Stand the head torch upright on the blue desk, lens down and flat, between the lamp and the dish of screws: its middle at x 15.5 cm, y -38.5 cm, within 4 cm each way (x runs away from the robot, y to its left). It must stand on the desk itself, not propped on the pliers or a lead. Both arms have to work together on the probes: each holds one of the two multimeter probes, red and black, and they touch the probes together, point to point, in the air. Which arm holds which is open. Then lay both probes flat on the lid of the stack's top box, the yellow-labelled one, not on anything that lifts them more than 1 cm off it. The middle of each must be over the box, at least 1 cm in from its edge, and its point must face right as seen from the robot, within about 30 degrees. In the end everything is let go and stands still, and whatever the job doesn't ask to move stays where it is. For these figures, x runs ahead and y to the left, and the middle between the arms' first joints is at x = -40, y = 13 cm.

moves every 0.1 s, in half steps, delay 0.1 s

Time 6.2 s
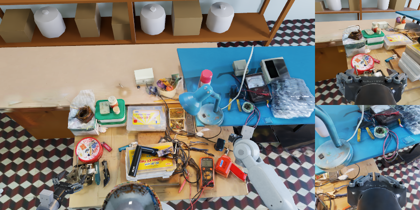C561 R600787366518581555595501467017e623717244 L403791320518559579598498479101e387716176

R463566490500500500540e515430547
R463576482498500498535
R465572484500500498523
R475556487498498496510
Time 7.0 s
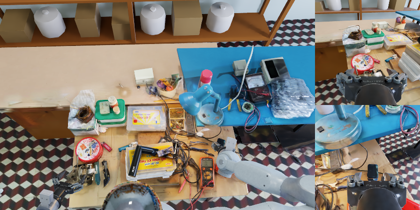C561 R589808363518581556594501467074e622687272 L403791320518559579598498479101e387716176

R502500504
hold
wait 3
R503524510
R505550518500502500500
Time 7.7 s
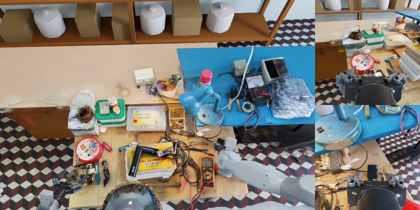C561 R589808364518581556594502467074e622687275 L403791320518559579598498479101e387716176

R511580525
R514600533498504498500
R515578525
R513550513
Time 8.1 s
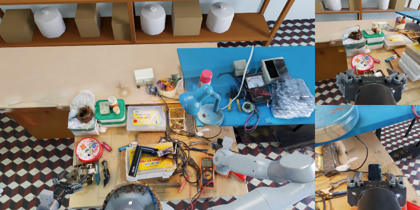C561 R590823370519581556594502465074e615688292 L403791320518559579598498479101e387716176

R508522506
R502506502
hold
hold
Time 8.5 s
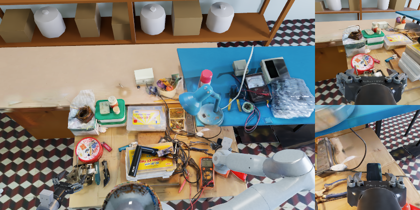C561 R591827371520581555593501464074e613691296 L403791320518559579598498479101e387716176

R500500500500500500460
R500500500500500500460
R500500500500500500460
R498500500500498500460
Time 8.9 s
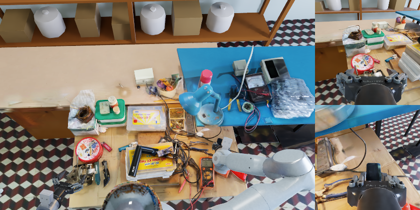C561 R591827371520581555593501464045e613691296 L403791320518559579598498479101e387716176

R498500500500498500460
R500500500500500500460
R500500500500500500460
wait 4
R502470496
R502440494
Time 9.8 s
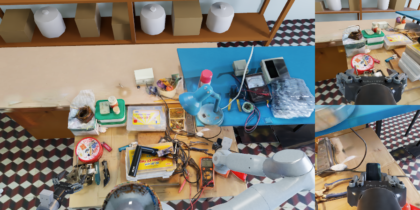C561 R591827371520581555594501465044e614690294 L403791320518559579598498479101e387716176

R504402494502504500490
R503378490
R508376494502504504490
R512382497502504504490
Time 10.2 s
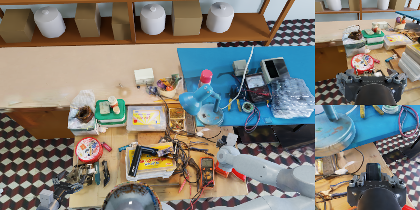C561 R594808368522582554593499463044e621689276 L403791320518559579598498479101e387716176

R518386501504504502490e525648338
R518386505506504504490e503660370
R525374513506506504490
R533364516506506502490
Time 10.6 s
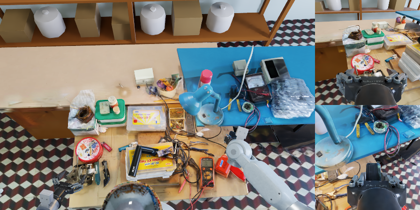C561 R599786366523582552592499461044e625708250 L403791320518559579598498479101e387716176

R535388556506504502490
R535416590
R541454618
R535488626
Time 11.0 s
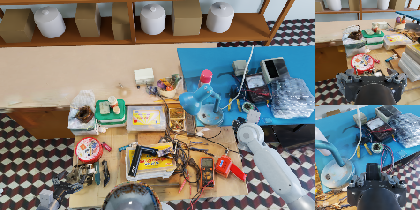C561 R604767379521581554592503460044e625701256 L403791320518559579598498479101e387716176

R533528590498504494490
R529552554498504494490
R513554519e488492541
R508536506e497508518
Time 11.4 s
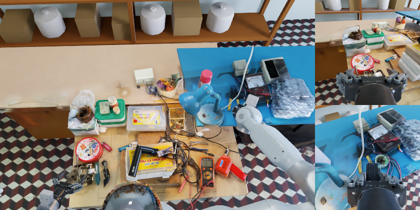C561 R608771396524581554591501459044e620679275 L403791320518559579598498479101e387716176

R502516502
R502506500
hold
R502498504
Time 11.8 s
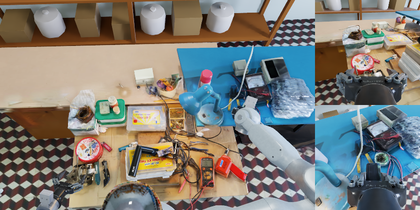C561 R608775396524581554591501458044e620680277 L403791320518559579598498479101e387716176

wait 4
R500502500
R500506500
R500508500
R500508500
R500508500
R500508500
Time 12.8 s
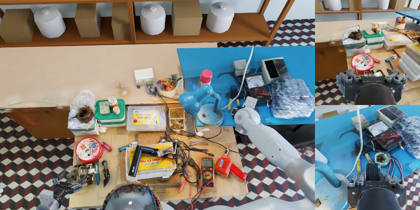C561 R608776396524581554591501458044e620680277 L403791320518559579598498479101e387716176

R500510498
R500500500
R500500500
hold
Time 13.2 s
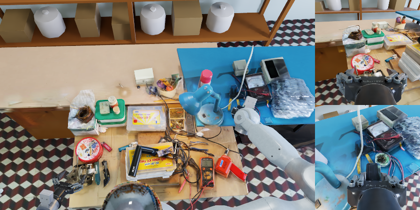C561 R608776397524580554591501458044e620680278 L403791320518559579598498479101e387716176

hold
hold
hold
R500502498502500500526
R500502498502500500526
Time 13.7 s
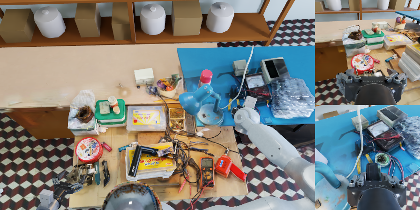C561 R608776397524580554591501458045e619680278 L403791320518559579598498479101e387716176

R498502498500500500523
R498500500500500500508
hold
hold
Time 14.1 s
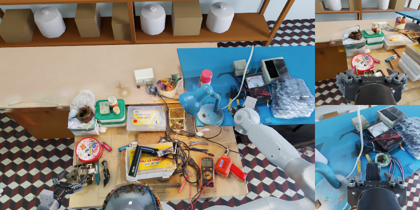C561 R608776397524580555591501458068e620680277 L403791320518559579598498479101e387716176

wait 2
R498482492
R495462486
R482440461488500507500
R470432436475500513500
R460440424471494516500
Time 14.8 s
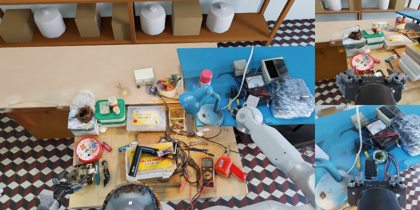C561 R606769389522585547591500457068e621681273 L403791320518559579598498479101e387716176

R455464412467488514500
R457490420472484510500
R464500438482482505500
R462512436484482505500
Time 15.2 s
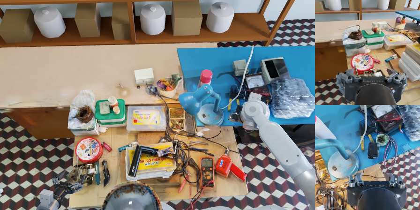C561 R597764373511595530594500466068e621677267 L403791320518559579598498479101e387716176

R470510432486480501500
R461522416482474501500e414346507
R452530403480468501500e405360517
R450536395478468499500
